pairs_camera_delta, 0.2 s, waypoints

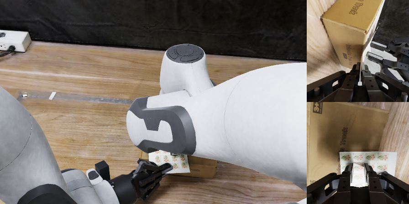R 55 117 822, -1 63 78, 6 77 -63, 21. L 30 174 797, 82 -30 49, -1 -86 -51, 2. Camera 804, 1 -63 -77

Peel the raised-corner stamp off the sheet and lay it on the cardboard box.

R: position x=-1 y=-17 z=-19 rotation rx=+0.3 ry=+0.0 rz=+0.1 grip=-21 | L: position x=+0 y=+1 z=+0 rotation rx=+0.0 ry=-0.1 rz=+0.1 grip=-2
